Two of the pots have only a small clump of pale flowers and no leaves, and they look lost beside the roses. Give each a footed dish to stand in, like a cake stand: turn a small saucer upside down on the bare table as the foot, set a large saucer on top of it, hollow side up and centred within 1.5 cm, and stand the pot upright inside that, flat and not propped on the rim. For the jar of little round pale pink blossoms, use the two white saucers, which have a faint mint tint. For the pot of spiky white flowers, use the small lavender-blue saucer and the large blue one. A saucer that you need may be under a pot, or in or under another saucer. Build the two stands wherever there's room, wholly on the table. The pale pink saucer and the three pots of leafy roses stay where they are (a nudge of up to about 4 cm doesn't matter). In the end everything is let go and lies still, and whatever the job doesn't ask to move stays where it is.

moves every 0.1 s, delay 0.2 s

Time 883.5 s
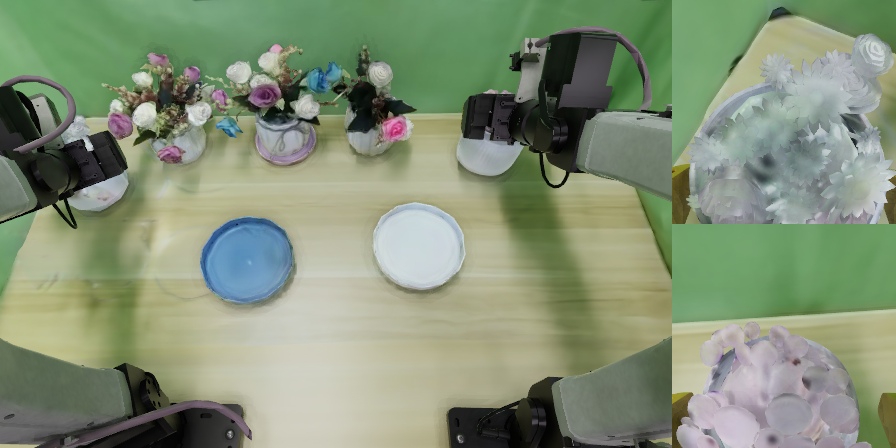C561 R566617360501571570600500499094 L397625341469572562587495550093

R497512500497499501500 L499495505
R497512500497499501500 L500495505
R497510500497499501500 L500495504
R497506501 L500498502
R498502501
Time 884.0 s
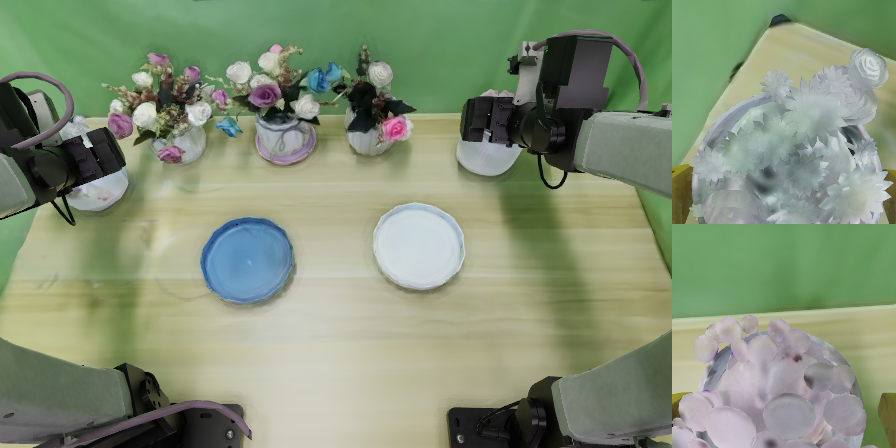C561 R566619360500573569600500500094 L396624342468571563587495550093

hold
hold
hold
hold
R500500500501500500460 L501500501500500500460
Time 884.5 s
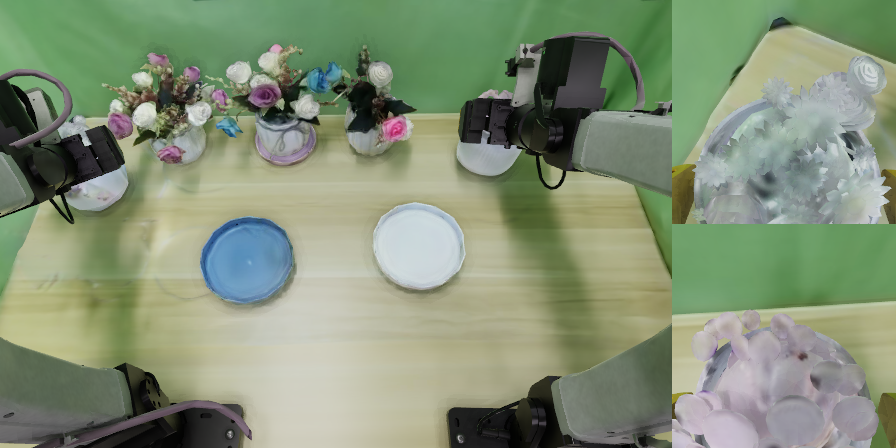C561 R566620360500573568600500500094 L396624342468571563587495550093

R500500500501500500460 L501500501500500500460
R500500500500500500460 L500500501500500500460
R500501500500500500460 L500500501500500500460
R500500500500500500460 L501500500500500500460
hold
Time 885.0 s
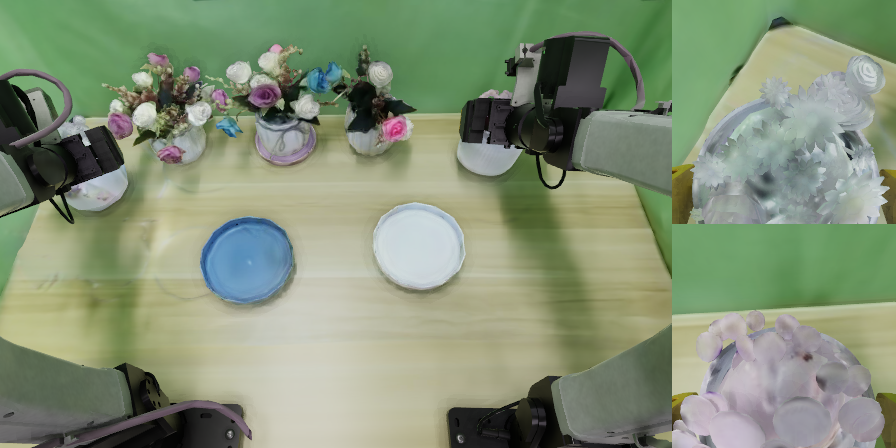C561 R565620360499573568600501501089 L396624342468571563587495550091

R500496500 L501496500
R500492500 L500492500
R500482500 L500482500
R500473500 L500473500
R500470501 L500470501503500501490
R501467503505500500490 L499467503505500502490
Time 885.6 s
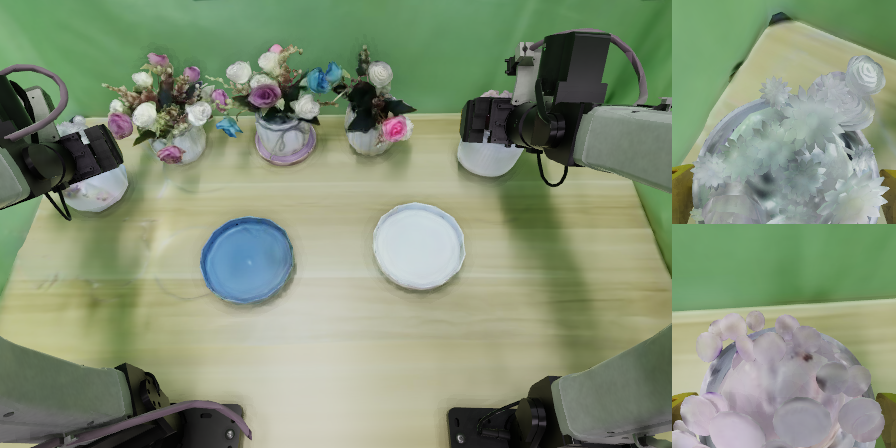C561 R565620359499576565600501501089 L397623341470575559587495550091

R501467505507500499490 L497467506507500503490
R500468506508500499490 L497468508509500504490
R500468506508500499490 L497470508509500504490
R501468506508500500490 L497471507508500504490
R501468506509500500490 L497472507508500504490
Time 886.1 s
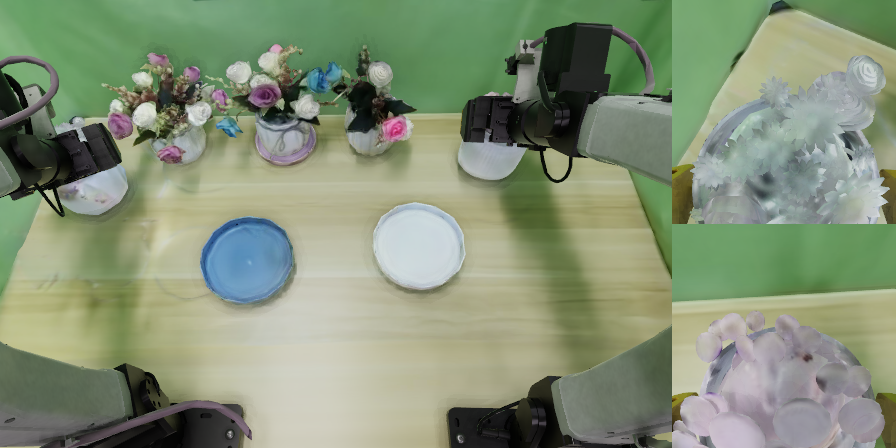C561 R565619358499578562600501501089 L397622340471577557586495550091

R500468507509500500490 L497472508508500504490
R500471506508500499490 L497475507507500503490
R500480505506500499490 L497484505505500502490
R501492502 L499493503
hold
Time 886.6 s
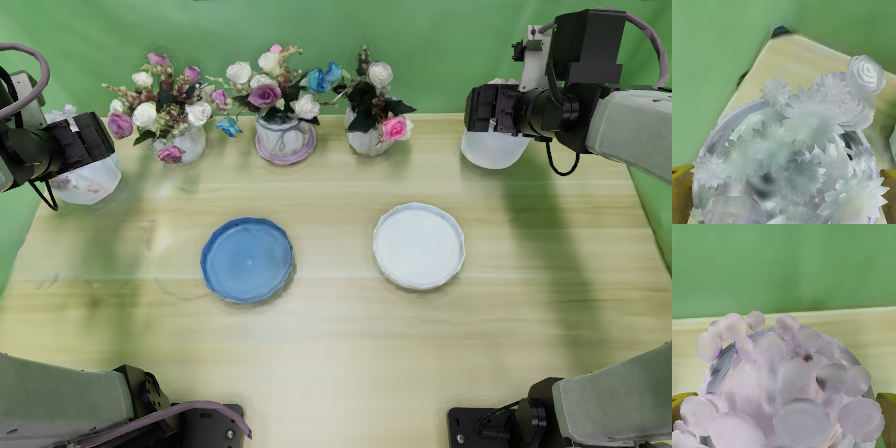C561 R565612360499574568600501501089 L396615342469572562587495550091

R500502501
R500502501
R500502500
R500503500
R500503500
